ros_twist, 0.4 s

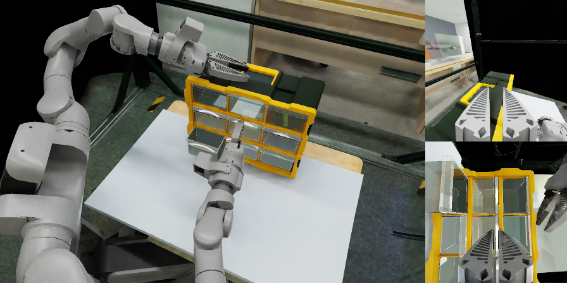R 466 222 194, 38 92 0, 0 0 100, 12. L 474 271 358, 93 -19 -33, -20 -98 0, 36. Camera 283 -462 897, 9 66 -74, 99 -14 0

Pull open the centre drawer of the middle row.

right_twist: {linear: {x: -0.032, y: -0.048, z: 0.000}, angular: {x: -0.01, y: 0.00, z: 0.00}}
right_gripper: {position: 0.000}
left_twist: {linear: {x: 0.000, y: 0.000, z: 0.000}, angular: {x: 0.00, y: 0.00, z: 0.00}}
left_gripper: {position: 0.038}
